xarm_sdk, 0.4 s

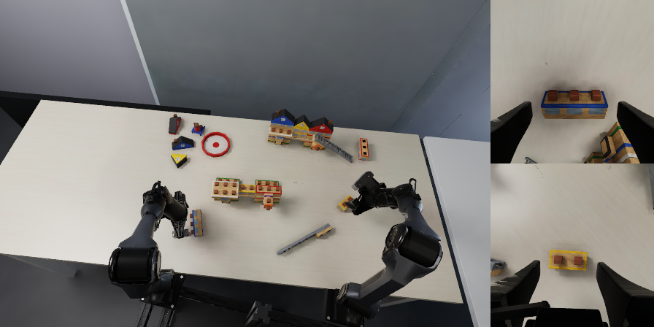R 359 -343 90, 35 36 -87, 72 -70 0, 69. L 214 265 64, 7 -25 -97, 97 26 0, 97. Camera -120 43 1056, 51 3 -86, 10 -99 3
right.set_servo_cartesian([359.2, -342.6, 90.2, 179.8, -30.1, 45.9])
right.set_gripper_position(598)
left.set_servo_cartesian([214.2, 265.5, 64.1, -179.8, 15.2, 105.2])
left.set_gripper_position(849)

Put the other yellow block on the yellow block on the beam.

right.set_servo_cartesian([361.7, -338.6, 71.5, 180.1, -30.4, 45.9])
right.set_gripper_position(599)
left.set_servo_cartesian([214.1, 265.6, 64.1, -179.8, 15.1, 105.2])
left.set_gripper_position(847)
